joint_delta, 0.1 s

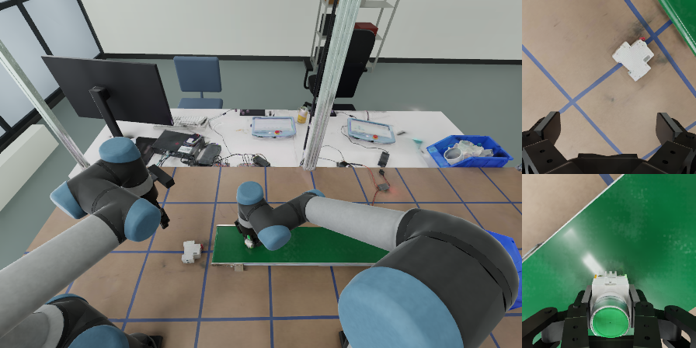R joints -150 -79 120 -131 -90 69, 345 4 99, 0 0 -100, -63 -78 0, 28. L joints -210 -112 123 -102 -90 11, 349 305 254, -1 0 -100, -65 -76 1, 85. Camera -68 -5 907, 68 -3 -73, -3 -100 2

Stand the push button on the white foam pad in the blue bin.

R498469479552500498487 L500500500500500500501
